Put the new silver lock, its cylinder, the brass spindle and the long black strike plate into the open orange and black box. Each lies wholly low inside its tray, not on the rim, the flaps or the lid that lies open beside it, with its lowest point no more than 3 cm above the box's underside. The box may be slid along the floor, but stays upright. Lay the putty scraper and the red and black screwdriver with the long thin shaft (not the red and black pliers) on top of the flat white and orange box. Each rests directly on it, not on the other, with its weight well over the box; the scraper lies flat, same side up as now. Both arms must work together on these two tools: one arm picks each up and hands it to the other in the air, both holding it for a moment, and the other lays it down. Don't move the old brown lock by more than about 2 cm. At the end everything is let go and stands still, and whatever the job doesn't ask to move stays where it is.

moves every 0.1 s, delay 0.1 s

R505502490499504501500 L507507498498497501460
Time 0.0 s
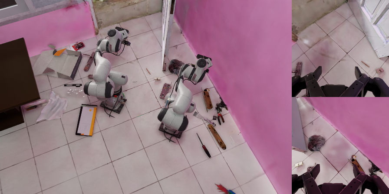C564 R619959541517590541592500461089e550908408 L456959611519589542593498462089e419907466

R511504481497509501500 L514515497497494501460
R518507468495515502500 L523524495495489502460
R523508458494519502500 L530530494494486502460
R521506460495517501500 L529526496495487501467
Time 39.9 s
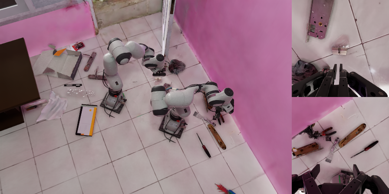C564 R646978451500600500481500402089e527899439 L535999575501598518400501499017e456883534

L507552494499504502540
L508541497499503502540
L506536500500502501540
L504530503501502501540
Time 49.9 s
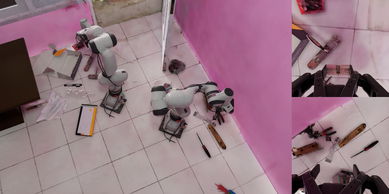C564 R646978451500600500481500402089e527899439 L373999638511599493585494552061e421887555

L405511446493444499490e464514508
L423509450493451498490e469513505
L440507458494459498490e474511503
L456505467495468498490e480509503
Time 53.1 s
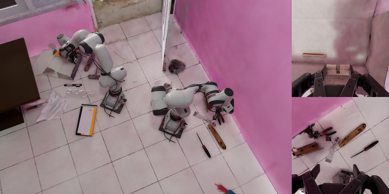C564 R646978451500600500481500402089e527899439 L328999619517598492521504598061e397905570

L495521507505502500490
L496520508505502500490
L496517508505501500490
L496516507505501500490
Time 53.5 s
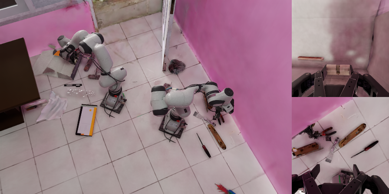C564 R646978451500600500481500402089e527899439 L328999619517598492522504598061e395908572

L496515507505501500490
L496515507505501500490
L496513507505501500490
L496511507505501500490
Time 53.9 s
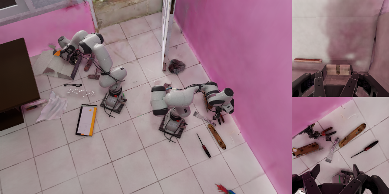C564 R646978451500600500481500402089e527899439 L328999619517598492521504598061e394910573

L497508507505501500490
L497506507505501500490
L497505507505501500490
L497504507505501501490
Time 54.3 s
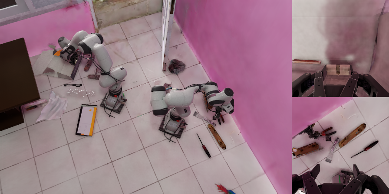C564 R646978451500600500481500402089e527899439 L328999619517598493521504598061e394910573

L497504504503501500490
L499503502
L500502501
hold
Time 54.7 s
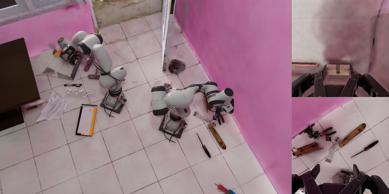C564 R646978451500600500481500402089e527899439 L327999620517598495522501598061e393911573

hold
hold
hold
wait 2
L500500499500500500514
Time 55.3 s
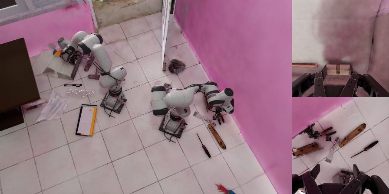C564 R646978451500600500481500402089e527899439 L327999621517598496522500597061e393911573

L500500499500500500513
L500499499500500500513
L500500499500500500508
L500487499
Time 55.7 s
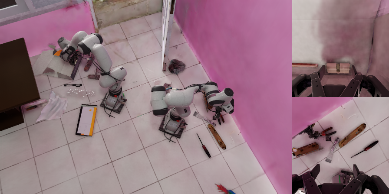C564 R646978451500600500481500402089e527899439 L327999621517598496522500597074e393911573

L499473499
L499452499
L500434497
L501421494
